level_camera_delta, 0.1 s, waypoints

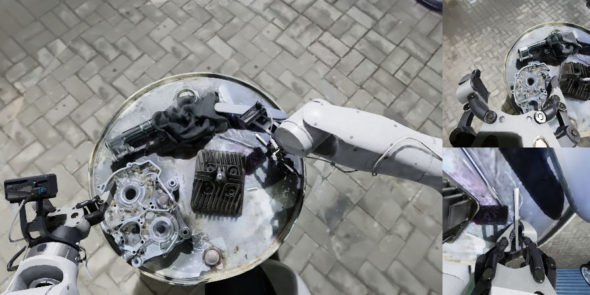R 140 750 222, -11 99 11, 75 1 67, 5. L -286 570 90, -13 57 81, 99 1 16, 121. Camera 765, -1 96 29, 100 1 0

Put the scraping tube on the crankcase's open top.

R499427502500500499495
